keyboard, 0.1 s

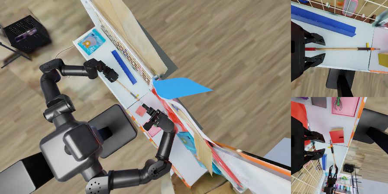R -8 1056 46, -45 79 41, -63 -61 48, 27. L -287 1152 305, 18 97 -16, -66 0 -75, 38. Camera 1194, 0 99 12, 100 0 0

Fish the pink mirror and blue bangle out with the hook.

L> a5 w5 z2
